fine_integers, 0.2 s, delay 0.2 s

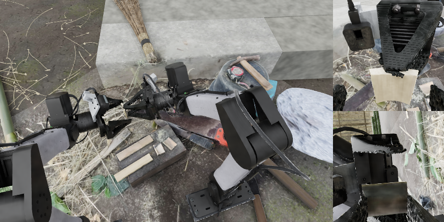R 305 -7 229, 13 97 -19, -8 -18 -98, 39. L 312 13 217, 12 -98 -17, -99 -12 0, 81. Camera -100 7 795, 53 -18 -83, -32 -95 0
30529,-678,22883,-17521,1679,-598,3894,31218,1254,21674,14347,-12694,12027,8068

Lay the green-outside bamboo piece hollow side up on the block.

30550,-679,22887,-17521,1672,-613,3476,31127,1267,21796,14417,-12625,11941,8152
